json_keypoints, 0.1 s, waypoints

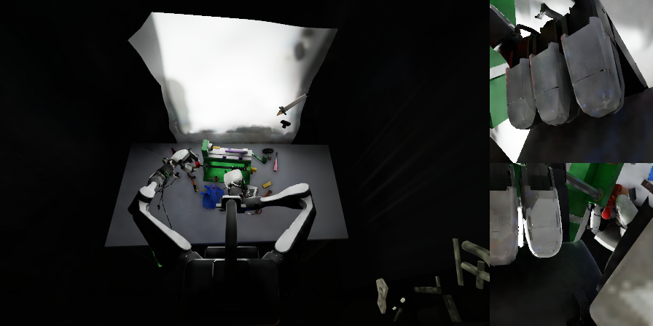R 408 2 52, 9 36 -93, -99 -9 -14, 90, tips 34 134 70, 39 16 79, 26 76 4, 40 74 -8, 53 73 -26. L 536 199 66, -9 -98 -15, 99 -10 4, 20, tips 37 -96 69, 36 -49 71, 20 -73 12, 33 -72 -2, 47 -71 -16. Camera -172 -18 1301, 51 -3 -86, -1 -100 2
{"right": {"points": [396.7, -41.4, 163.6, 462.2, 7.2, 59.9, 353.9, -2.7, 45.0], "thumb": [33.9, 133.5, 69.9], "index": [38.9, 16.1, 78.6], "middle": [26.0, 75.7, 4.2], "ring": [39.7, 73.7, -8.3], "little": [53.0, 73.2, -26.0]}, "left": {"points": [547.2, 317.6, 84.1, 555.9, 197.4, 67.2, 515.9, 201.5, 65.5], "thumb": [36.8, -96.1, 69.5], "index": [35.9, -49.4, 71.3], "middle": [19.9, -72.7, 11.9], "ring": [33.3, -71.8, -2.0], "little": [47.3, -71.2, -15.5]}}

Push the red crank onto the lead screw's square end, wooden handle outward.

{"right": {"points": [396.5, -40.9, 163.2, 463.5, 8.3, 59.9, 352.0, -2.3, 44.3], "thumb": [34.0, 132.5, 70.1], "index": [39.3, 17.4, 78.6]}, "left": {"points": [546.8, 314.0, 83.6, 544.9, 194.6, 67.3, 525.0, 196.8, 66.4], "thumb": [36.8, -96.2, 69.5], "index": [35.9, -49.3, 71.3]}}
